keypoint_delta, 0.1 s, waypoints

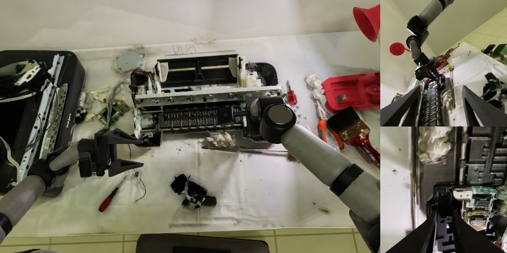R 129 824 315, -3 100 1, -3 -2 100, 20. L -165 699 209, 100 -1 -7, -6 58 -81, 53. Camera 888, -6 93 36, 100 6 0

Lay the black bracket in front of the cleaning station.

R499520503504500505505501489 L498498502500505496501500504
